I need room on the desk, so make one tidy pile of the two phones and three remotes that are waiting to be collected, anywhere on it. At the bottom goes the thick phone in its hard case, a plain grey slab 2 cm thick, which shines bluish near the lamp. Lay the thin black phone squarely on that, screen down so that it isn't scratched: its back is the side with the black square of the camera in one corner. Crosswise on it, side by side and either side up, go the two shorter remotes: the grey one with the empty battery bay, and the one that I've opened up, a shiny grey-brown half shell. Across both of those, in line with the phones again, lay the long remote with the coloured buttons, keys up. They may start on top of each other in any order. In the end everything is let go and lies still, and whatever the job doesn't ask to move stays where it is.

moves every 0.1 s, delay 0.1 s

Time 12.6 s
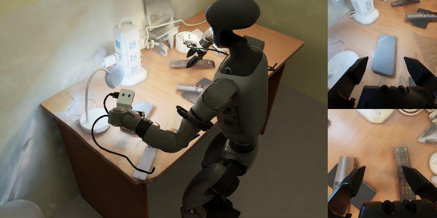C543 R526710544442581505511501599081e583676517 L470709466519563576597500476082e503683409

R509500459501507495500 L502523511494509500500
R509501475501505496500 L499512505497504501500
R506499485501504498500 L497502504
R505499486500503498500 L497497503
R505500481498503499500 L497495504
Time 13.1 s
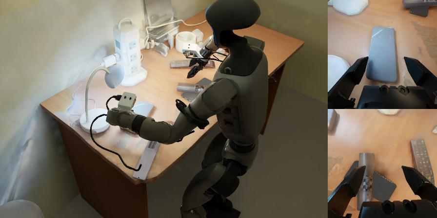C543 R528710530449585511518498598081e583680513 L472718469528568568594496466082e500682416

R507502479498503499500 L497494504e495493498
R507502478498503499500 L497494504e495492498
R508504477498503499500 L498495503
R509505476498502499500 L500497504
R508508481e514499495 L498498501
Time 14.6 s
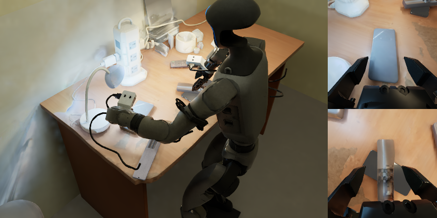C543 R532715515452587511523500597081e590681510 L471717470527568568594498465082e499680415

hold
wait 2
L500501503
L500502506500501500500
L501503508
L502505506
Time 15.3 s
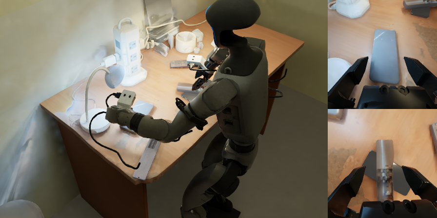C543 R532715515452587511523500597081e590681510 L471716471527568569594498465082e498680416

L502506505499502500500
L501506506
L502507507
L502507505
L502508504
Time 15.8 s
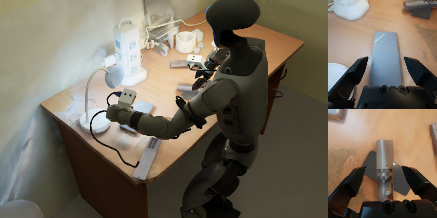C543 R533715515452587511523500597081e590681510 L472718474528567569593498464082e498680419

L501509503
L501509502
L501510501
L502510501
L502509501
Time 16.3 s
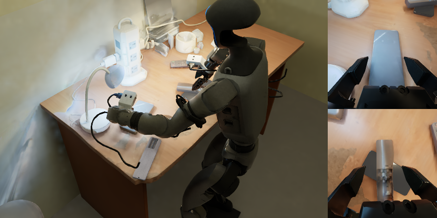C543 R533715515452587512523500597081e590681510 L472721475528567569593498464082e498680421

L501509500
L501510500
L502509500
L503508501
L502508501
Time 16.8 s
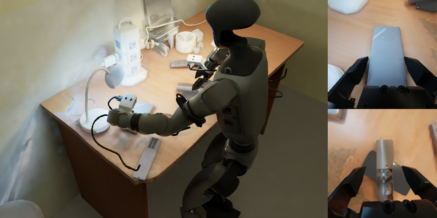C543 R533715515452587512523500597081e590681510 L472724475528567569593498464082e498680423

L502506501
L502504500
L502503500
L503503500
L502503500
L502503500
L502502500
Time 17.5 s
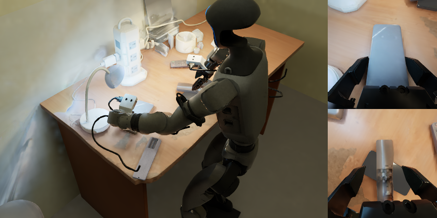C543 R533715515452587512523500597081e590681510 L472725475528568568593498464082e498680424

hold
hold
hold
hold
L501501500500501500482
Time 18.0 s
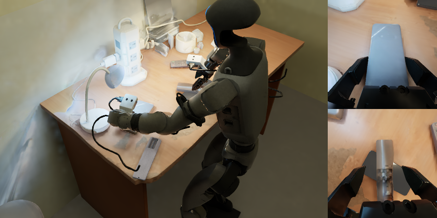C543 R533715515452587512523500597081e590681510 L472725475528568568593498463082e498680424

L501501500500501500482
L500501500500500500487
L500500500500500500487
L500500500500500500487
L501495500
L502490500
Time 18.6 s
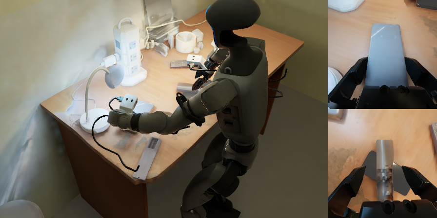C543 R533715515452587512523500597081e590681510 L472725475528568568593498463077e498680424

L506486500500499500490
L509483501501498500490
L515481503503496501490
L519482505504494501490
L525483507504492501490
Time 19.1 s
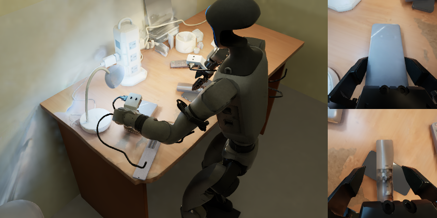C543 R533715515452587512523500597081e590681510 L477723473527570566594496466077e502684417

L527482509503491501490
L530484514503488501490
L530487518502485502490
L522493529502482502490
L512498535501481502490
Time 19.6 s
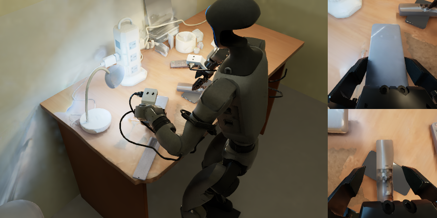C543 R533715515452587512523500597081e590681510 L491719479516568572598496482077e510690411

L501508532500484501490
L494514525499488502490
L491516513499493502490
L494514506499497502490
L497506503
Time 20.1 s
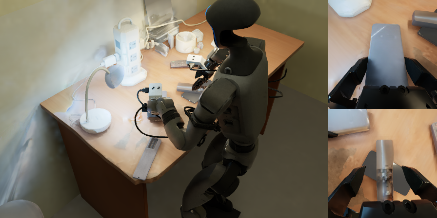C543 R533715515452587512523500597081e590681510 L492724489501569572600497501077e515695420

L499503502
L500501502501500501514
L500501501501500500506
hold
hold
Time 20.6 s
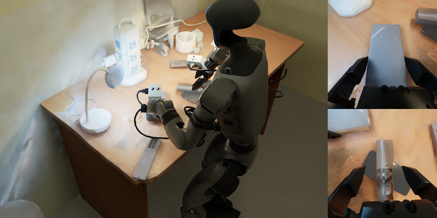C543 R533715515452587512523500597081e590681510 L492725490500568573600498501081e515695421

hold
hold
R502502500500499500490 L499487497501499500500
R504503500500499500490 L497474495502498500500
R506504501501499500494 L488465480507492497500
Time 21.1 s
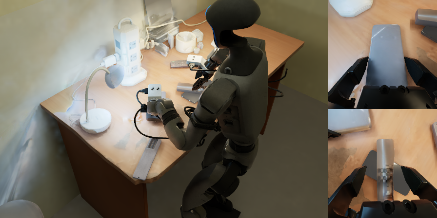C543 R533715515452587511523500597075e590681510 L492723490500568573600498502081e516695420

R507505501e514488503 L476464465511486495500
R506507501e515486504 L470469454515482494500
R503509499 L467473452517481494500
R499511497 L468478455516483495500
R500512499 L470481460514485496500
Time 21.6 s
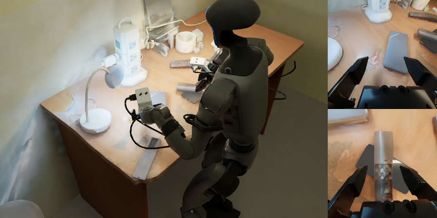C543 R536718515453587511522499597072e595677510 L480712473487556582596487524081e519695411

R499513500 L477486468511488497500
R500513500 L481491472509489497500
R500512499 L489495483506494499500
R500510499 L495497492503498499500
R500507499499500500461 L500499498
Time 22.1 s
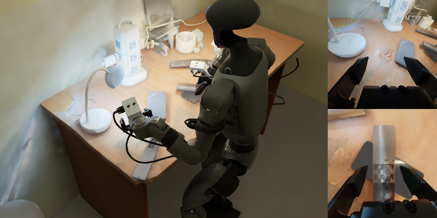C543 R536723516452587512522499598072e596678509 L471707462475545586591480537081e521695407

R500504499499500500461
R501502499500500500475
R501502499500500500488
R501502499500500499488
R501502499500500499488
